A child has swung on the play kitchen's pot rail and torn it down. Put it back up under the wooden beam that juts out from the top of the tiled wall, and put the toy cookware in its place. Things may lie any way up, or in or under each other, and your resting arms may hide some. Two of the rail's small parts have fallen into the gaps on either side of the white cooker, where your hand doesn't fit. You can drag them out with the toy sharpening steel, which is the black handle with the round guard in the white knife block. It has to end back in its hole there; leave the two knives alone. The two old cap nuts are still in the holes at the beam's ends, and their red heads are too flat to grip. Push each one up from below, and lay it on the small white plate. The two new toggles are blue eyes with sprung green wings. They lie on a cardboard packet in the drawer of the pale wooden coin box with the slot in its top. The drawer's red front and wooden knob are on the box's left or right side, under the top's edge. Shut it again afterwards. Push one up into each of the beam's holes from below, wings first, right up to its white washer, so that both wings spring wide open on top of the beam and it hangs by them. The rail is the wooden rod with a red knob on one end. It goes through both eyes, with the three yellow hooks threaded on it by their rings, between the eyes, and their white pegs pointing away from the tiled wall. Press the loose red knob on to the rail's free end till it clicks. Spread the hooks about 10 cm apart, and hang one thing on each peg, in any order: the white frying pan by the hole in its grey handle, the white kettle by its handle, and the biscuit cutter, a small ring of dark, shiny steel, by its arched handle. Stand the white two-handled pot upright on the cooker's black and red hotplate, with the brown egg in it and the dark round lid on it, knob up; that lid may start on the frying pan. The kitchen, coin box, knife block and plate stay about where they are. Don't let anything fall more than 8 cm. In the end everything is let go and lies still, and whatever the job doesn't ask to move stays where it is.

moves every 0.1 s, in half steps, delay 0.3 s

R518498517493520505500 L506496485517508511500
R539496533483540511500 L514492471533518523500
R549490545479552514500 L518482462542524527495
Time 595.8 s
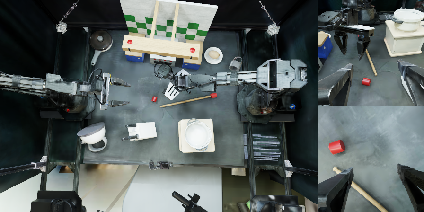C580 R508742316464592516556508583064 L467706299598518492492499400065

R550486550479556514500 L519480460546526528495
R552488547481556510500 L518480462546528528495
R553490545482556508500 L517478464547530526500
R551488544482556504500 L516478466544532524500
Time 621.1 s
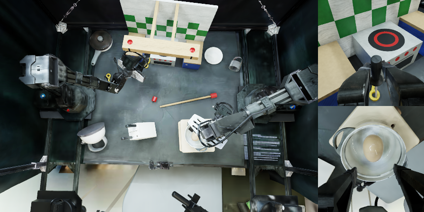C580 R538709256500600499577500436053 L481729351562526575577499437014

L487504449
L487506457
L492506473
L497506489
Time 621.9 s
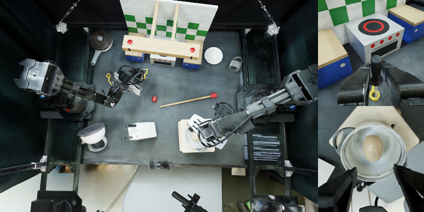C580 R538709256500600499577500436053 L477729337562526574577499436014

L499506502
L500506500
L500506500
L500508500
L499506502
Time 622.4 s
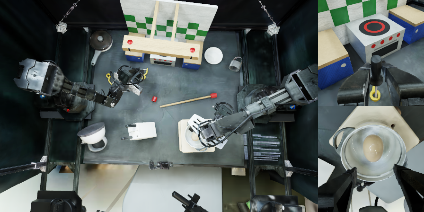C580 R538709256500600499577500436053 L477729337561526575577499437014

L499506502
L501506503
L500508500
L501506498
L506472501501500503490
L511438504500500500490
L559436509499498497490
L601456519
L633480527
L647494532
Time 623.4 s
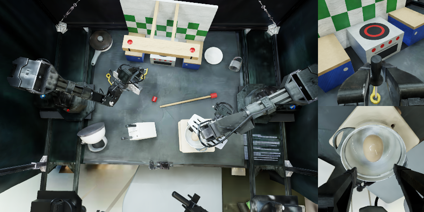C580 R538709256500600499577500436053 L478724337561526574577501436014

L651500532
L650500534503500499490
L634502550504502497490
L619502565503502495490
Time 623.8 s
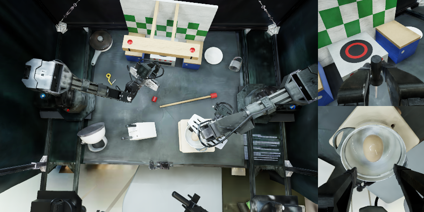C580 R538709256500600499577500436053 L500720340561526575578500437014

L583504586503502495490
L553504595
L533502598
L525502596
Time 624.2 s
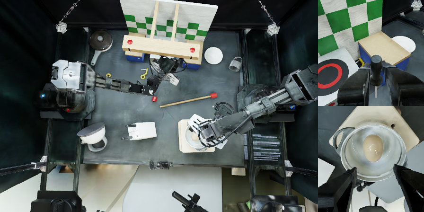C580 R538709256500600499577500436053 L521722348562526574577500436014

L520502577
L516498563
L512498532
L509500509503500499490
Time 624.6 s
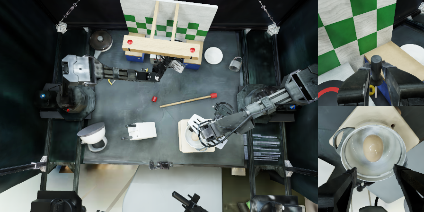C580 R538709256500600499577500436053 L526724363562526574576500436014

L508496502
L510494499
L508490502
L508490502
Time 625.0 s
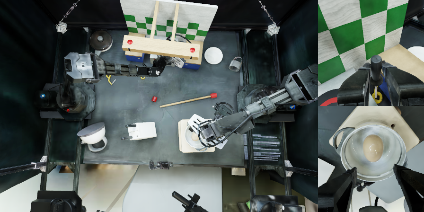C580 R538709256500600499577500436053 L527726369562526574577501436014

L508492502
L511490501
L509490500
L509490500
L509490500
L509490500
L510490499
L509492500
L507496499
L503498499
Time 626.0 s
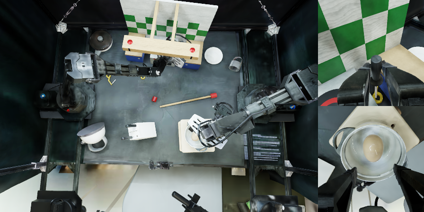C580 R538709256500600499577500436053 L527726369562526575577500436014

L503498499
L503498499
L503510495
L503520490
L503524490
L501526494
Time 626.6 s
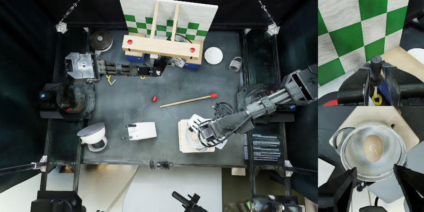C580 R538709256500600499577500436053 L527725369562525575577501436014

L499516497
L497510501
L495500477
L488488459499500497490
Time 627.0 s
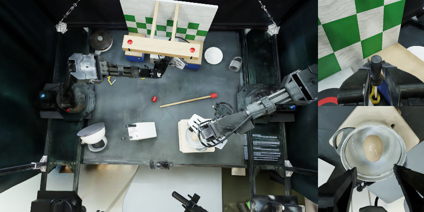C580 R538709256500600499577500436053 L528728368562524575577501436014

L487490440
L487486436
L486488438
L484490441
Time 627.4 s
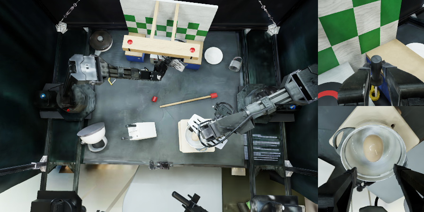C580 R538709256500600499577500436053 L528729364562525575577501436014

L483492443
L482490442
L477492442
L473492444498498499490
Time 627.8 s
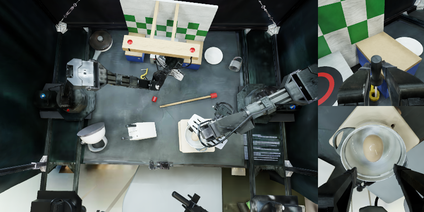C580 R538709256500600499577500436053 L526729353563524574576501435014

L471494445
L471494445
L469494449
L469496449
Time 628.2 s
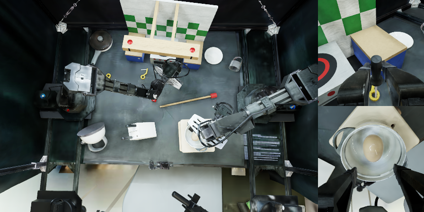C580 R538709256500600499577500436053 L523729343562524574576501436014

L470496454
L473496458
L479500475
L489500492497500501490
